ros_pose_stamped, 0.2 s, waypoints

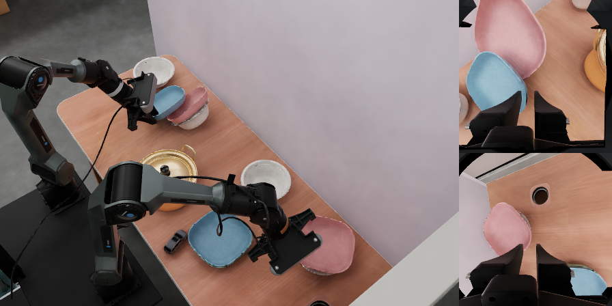R 346 -369 120, 30 -15 -94, -94 9 -31, 25. L 319 209 67, 47 -25 -85, -63 -77 -13, 24. Camera -38 -667 1086, 36 49 -79, 81 -59 0
right_pose: {position: {x: 0.3463, y: -0.3686, z: 0.1200}, orientation: {x: -0.654, y: 0.737, z: -0.159, w: 0.061}}
right_gripper: {position: 0.0247}
left_pose: {position: {x: 0.3192, y: 0.2092, z: 0.0670}, orientation: {x: 0.899, y: -0.340, z: 0.276, w: 0.033}}
left_gripper: {position: 0.0244}

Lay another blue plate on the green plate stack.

right_pose: {position: {x: 0.3463, y: -0.3685, z: 0.1205}, orientation: {x: -0.659, y: 0.733, z: -0.156, w: 0.065}}
right_gripper: {position: 0.0253}
left_pose: {position: {x: 0.3196, y: 0.2065, z: 0.0650}, orientation: {x: 0.898, y: -0.343, z: 0.275, w: 0.031}}
left_gripper: {position: 0.0000}
